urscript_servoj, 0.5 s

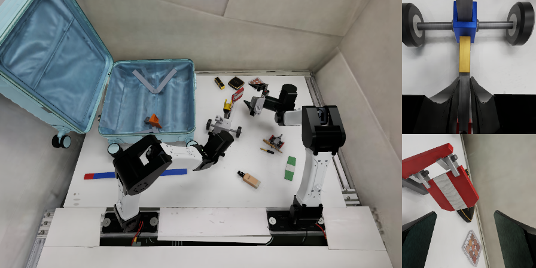R joints 0 127 70 44 -58 -70, 546 -182 91, 51 85 -13, 51 -18 84, 81. L joints -56 112 58 15 -30 -22, 324 -37 28, 79 -27 -54, -33 -94 -1, 14. Camera -115 39 850, 51 0 -86, -1 -100 -1
servoj([-0.0014, 2.2229, 1.2211, 0.7644, -1.0150, -1.2213]) # right
rq_move(39) # right
servoj([-0.9819, 1.9468, 1.0111, 0.2586, -0.5225, -0.3783]) # left
rq_move(217) # left

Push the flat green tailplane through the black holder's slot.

servoj([0.0464, 1.9380, 1.1046, 0.5411, -0.7657, -0.9172]) # right
rq_move(37) # right
rq_move(255) # left
